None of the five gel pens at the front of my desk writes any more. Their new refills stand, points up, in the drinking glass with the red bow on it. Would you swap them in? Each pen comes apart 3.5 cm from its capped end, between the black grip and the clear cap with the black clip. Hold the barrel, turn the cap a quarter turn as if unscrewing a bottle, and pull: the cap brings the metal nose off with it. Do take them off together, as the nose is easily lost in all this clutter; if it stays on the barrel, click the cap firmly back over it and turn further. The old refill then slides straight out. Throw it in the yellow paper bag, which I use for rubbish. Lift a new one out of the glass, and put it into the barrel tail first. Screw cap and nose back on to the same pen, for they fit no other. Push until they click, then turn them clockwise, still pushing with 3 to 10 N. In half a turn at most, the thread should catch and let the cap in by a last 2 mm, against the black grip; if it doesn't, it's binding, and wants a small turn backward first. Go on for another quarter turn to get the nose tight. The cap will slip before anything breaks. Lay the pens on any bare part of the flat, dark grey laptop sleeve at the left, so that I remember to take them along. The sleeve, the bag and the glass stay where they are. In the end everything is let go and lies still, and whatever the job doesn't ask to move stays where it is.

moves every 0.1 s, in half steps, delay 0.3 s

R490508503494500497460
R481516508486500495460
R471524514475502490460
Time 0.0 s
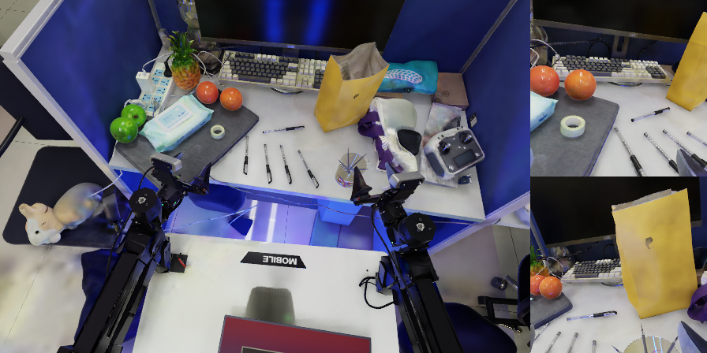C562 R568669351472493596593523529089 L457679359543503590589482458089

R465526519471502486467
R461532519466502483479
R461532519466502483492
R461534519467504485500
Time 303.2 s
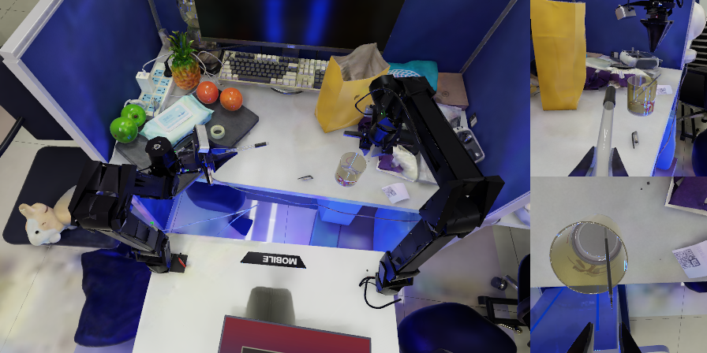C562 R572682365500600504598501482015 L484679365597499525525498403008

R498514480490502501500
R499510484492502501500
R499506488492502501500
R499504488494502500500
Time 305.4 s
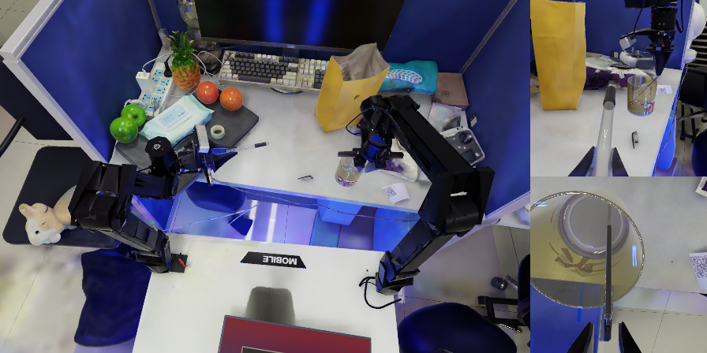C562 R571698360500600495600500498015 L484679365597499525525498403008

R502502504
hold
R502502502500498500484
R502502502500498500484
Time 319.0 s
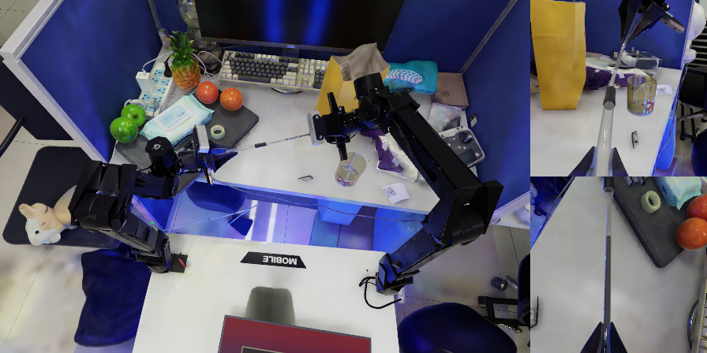C562 R532672374434571522478453585001 L484679365597499525525498403008

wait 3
R496500496
R494500495
R492502495
R492502497
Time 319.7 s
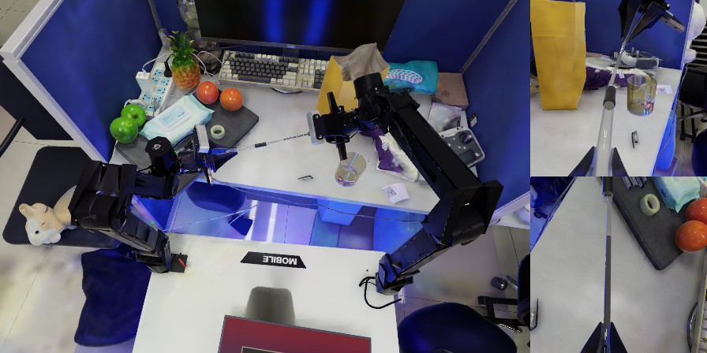C562 R532672374433571522478453585001 L484679365597499525525498403008

R496498498
R500496498
R504494498
R504492498
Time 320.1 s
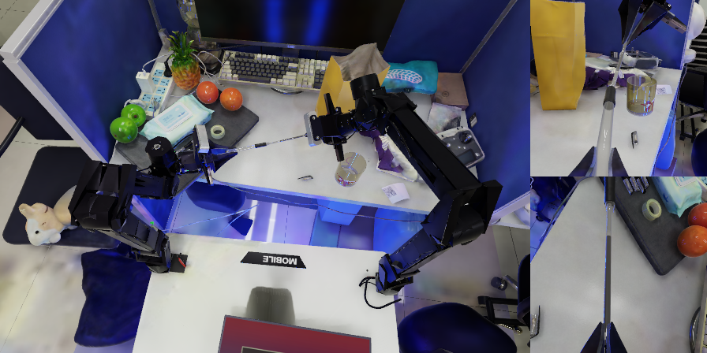C562 R530672373432571521477453585001 L484679365597499525525498403008

R502496498
R500498500
hold
hold
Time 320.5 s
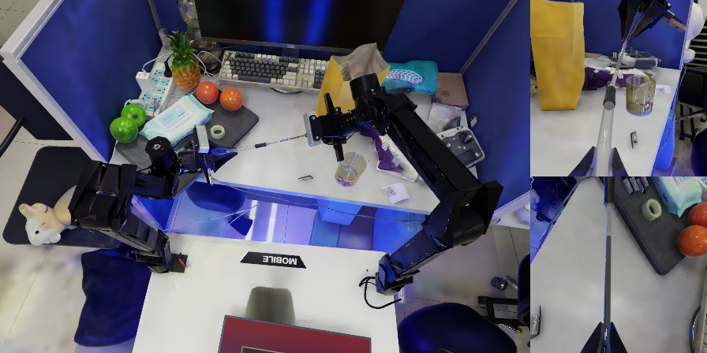C562 R530671373433571521478453586001 L484679365597499525525498403008

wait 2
R500502500500498504499
R498504500501496508499
R496510504497492514499
R495514506496488520499
R491520509494484525499
R489520509496484524499
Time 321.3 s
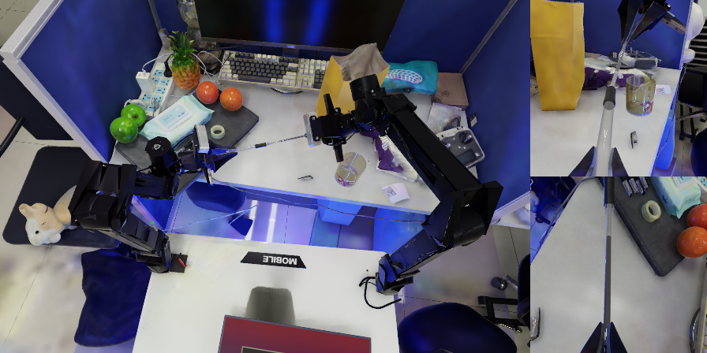C562 R529672373431570521478453585001 L484679365597499525525498403008

R485520507496484524499
R485520507496484524499
R480518504496486522499
R478516502496490518499
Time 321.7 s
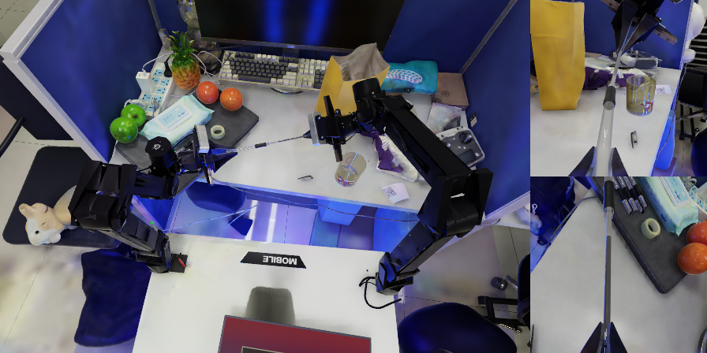C562 R528676375421560513478453586001 L484679365597499525525498403008

R463508495497494512499
R453504488499496506499
R438498483
R434498483
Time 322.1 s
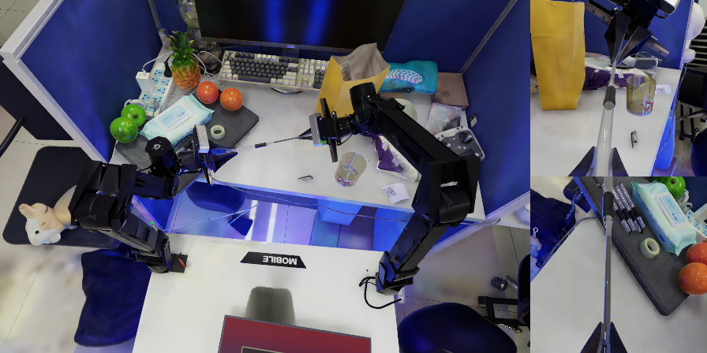C562 R525679376414551506478452585001 L484679365597499525525498403008

R441498487
R453500490
R472500496
R482500498
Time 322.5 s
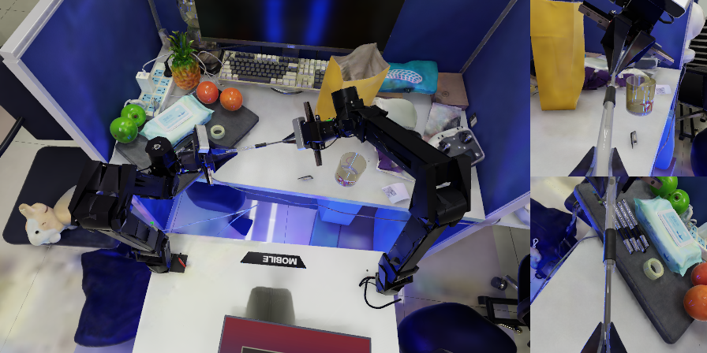C562 R511679372413549504477452585001 L484679365597499525525498403008

R494500500
hold
R502502502500502498514
R502502502500502498514
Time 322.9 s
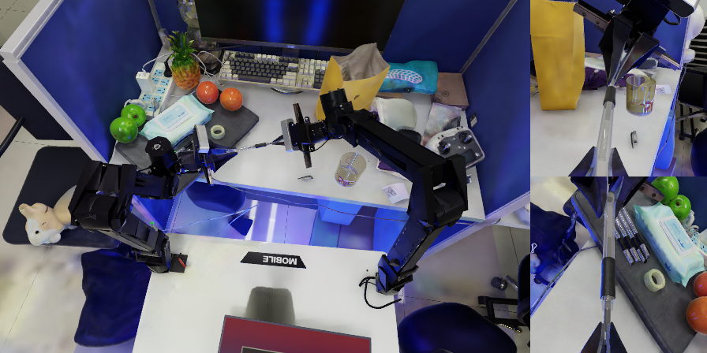C562 R507679371413549504477452585001 L484679365597499525525498403008

R502502502500502500510
hold
hold
hold
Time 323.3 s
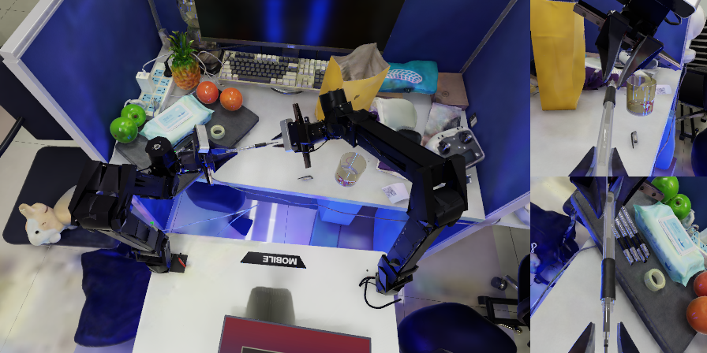C562 R507679371413549505478453585014 L484679365597499525525498403008

hold
R523500506
R543500510
R565506507497500492509
R572508500493500485509
